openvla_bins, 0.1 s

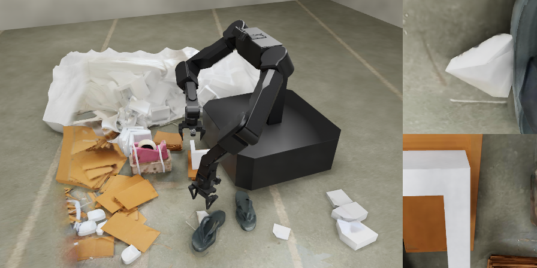R -52 23 1926, -5 84 54, -100 0 -9, 93. L -1 317 1682, -16 89 42, 70 40 -59, 89. Camera 1309, 0 -83 -56

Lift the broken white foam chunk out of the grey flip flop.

128 128 128 128 128 128 240 128 128 128 128 128 128 229
